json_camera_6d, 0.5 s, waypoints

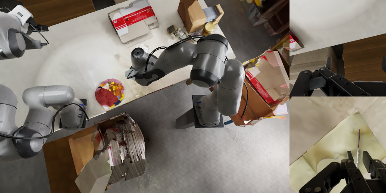R -40 -156 1299, -1 25 97, -91 -40 10, 24. L -569 -357 943, -3 -27 96, -100 4 -2, 88. Camera 1247, 1 -25 -97
{"right": {"position": [-0.040, -0.156, 1.299], "rotation": [-0.412, 0.883, -0.226, -0.911, -0.400, 0.097], "gripper": 0.024}, "left": {"position": [-0.569, -0.357, 0.943], "rotation": [0.036, 0.962, 0.271, -0.999, 0.042, -0.017], "gripper": 0.088}}

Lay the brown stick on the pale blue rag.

{"right": {"position": [-0.046, -0.152, 1.319], "rotation": [-0.397, 0.887, -0.237, -0.918, -0.385, 0.094], "gripper": 0.025}, "left": {"position": [-0.569, -0.357, 0.943], "rotation": [0.036, 0.962, 0.271, -0.999, 0.042, -0.017], "gripper": 0.088}}
